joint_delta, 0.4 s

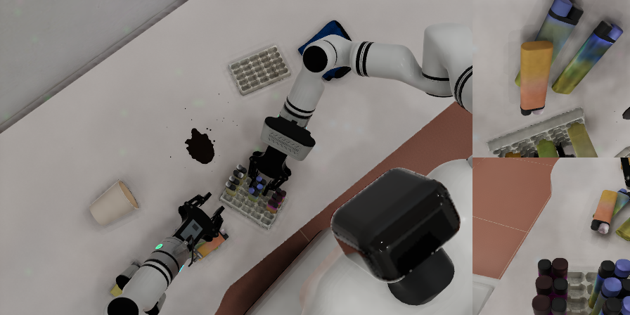R joints 38 106 -125 -46 95 64 -102, 261 -35 20, -16 63 -76, 97 25 0, 26. L joints -15 -89 131 76 -112 -38 -70, 291 75 89, 19 -75 -63, 96 1 27, 30. Camera 117 178 1203, 18 -18 -97, -70 -71 0

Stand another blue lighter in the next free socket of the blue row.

R500499499496498499505501 L446548482519578442738499
